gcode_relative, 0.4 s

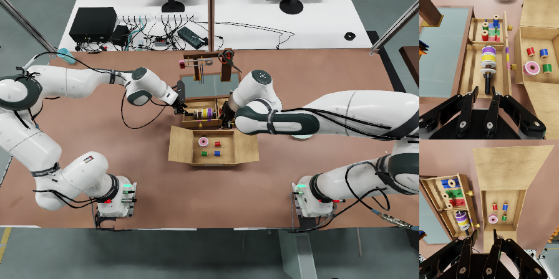R 297 -40 221, 0 32 -95, -100 1 0, 46. L 443 161 102, 4 -45 -89, -100 -8 0, 38. Camera -110 8 1027, 37 1 -93, 0 -100 -1

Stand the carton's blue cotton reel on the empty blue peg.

T1 G91 G1 X0.0 Y0.0 Z0.0 A0.0 B0.0 C0.0 S45.6
T2 G91 G1 X-0.6 Y-0.2 Z-0.3 A0.0 B0.0 C0.0 S38.2
